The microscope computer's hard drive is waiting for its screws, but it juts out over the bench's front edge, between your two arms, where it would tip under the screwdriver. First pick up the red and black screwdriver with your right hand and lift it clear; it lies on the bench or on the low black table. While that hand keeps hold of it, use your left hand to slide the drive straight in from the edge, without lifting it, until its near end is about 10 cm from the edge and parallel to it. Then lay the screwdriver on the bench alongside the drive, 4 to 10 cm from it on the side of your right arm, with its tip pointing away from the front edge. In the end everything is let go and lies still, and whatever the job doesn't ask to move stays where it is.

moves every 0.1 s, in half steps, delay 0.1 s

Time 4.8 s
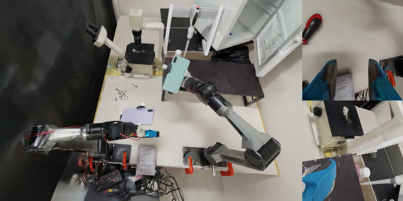C562 R524663380461552576531430564059 L504696302542587525591461484064

R476512479499486482500 L498500429483498503500
R470514476497484480500 L496502425483500506500
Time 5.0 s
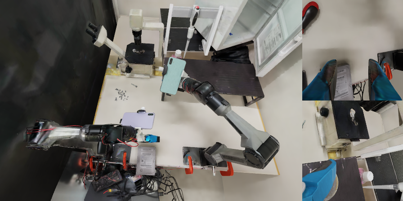C562 R521665378460555573524430567059 L504696294543588520590460485064

R466516471496482476500 L495502412480500506500
R478512480499486482500 L496500434484498504500
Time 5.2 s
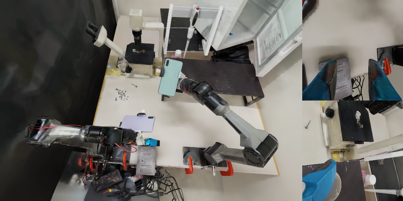C562 R519666376460558571519430568059 L504696289542589517590460486064

R479516479497486480500 L492504432484498507500
R475518474496484479500 L491508425484498510500
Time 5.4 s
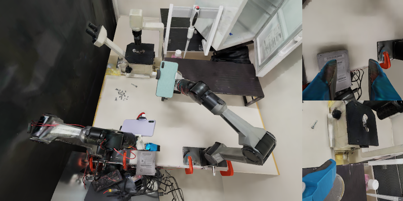C562 R516668374460561568513430570059 L504696283541590513591460487064

R469522469496480476500 L488510411483500511500
R478518477499484482500 L489508432486498508500
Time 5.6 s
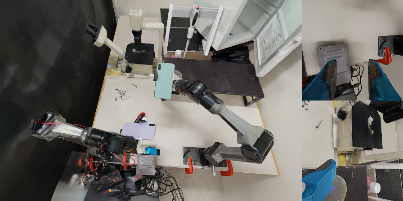C562 R514669372460564566507431572059 L504697278539591510592462488064

R478520474497484480500 L485512433487498510500
R473524470496484479500 L482516428487498510500
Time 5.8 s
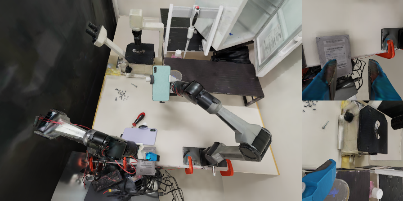C562 R512671369460567563501432573059 L503698272537593507593464489064

R469528463496480476500 L479520416487496513500
R479522473499486482500 L485514436490496510500
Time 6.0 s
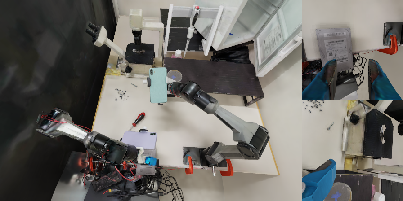C562 R509673367461570560494433574059 L502700267535594504593466489064

R482524473497484480500 L482520439491496511500
R478526469497482477500 L478528435493496513500
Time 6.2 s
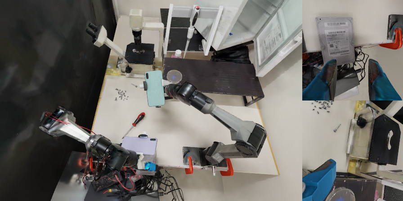C562 R507676364462573557488435575059 L501701261532595502594468490064

R472532463496480476500 L474536425494496514500
R479526470497484480500 L479526442494496511500
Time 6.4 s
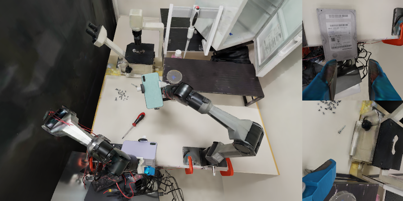C562 R504678361463575554481437575059 L499704256529596501595471491064

R479530464499482479500 L482526450494496508500
R475536457497478475500 L482528450496496507500
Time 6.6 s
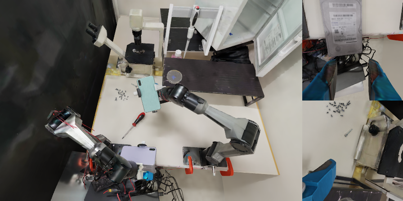C562 R501682357465579551473440575059 L497707251525597501597475492064

R473536456497478475500 L483528452496496507500
R475542452496478473500 L487522470497496506500
